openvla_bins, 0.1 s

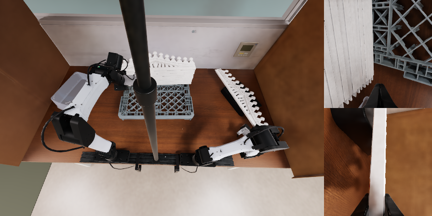R 600 119 864, 45 -69 57, 21 -54 -81, 15. L -209 -142 788, 9 0 100, 4 100 0, 0. Camera 863, 0 -50 -86

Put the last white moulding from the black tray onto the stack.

128 128 127 129 128 128 17 128 128 128 128 128 128 0
